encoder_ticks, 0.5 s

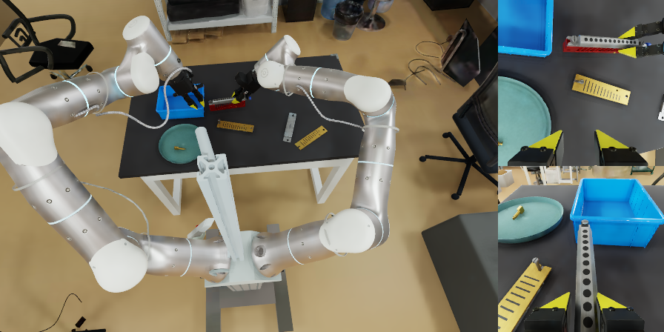R joints 11 -60 8 78 -10 44 -70, 730 -24 84, -5 70 -72, 100 6 -1, 20. L joints -35 -39 33 94 6 34 -11, 593 133 212, -1 -34 -94, -2 -94 34, 26. Camera -173 -29 1036, 48 -3 -88, -9 -100 -2
2172,1365,2138,2933,1940,2549,1250,20,1650,1603,2421,3120,2117,2435,1920,26

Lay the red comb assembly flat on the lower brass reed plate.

2178,1373,2143,2932,1942,2548,1252,0,1650,1603,2421,3120,2117,2435,1920,26
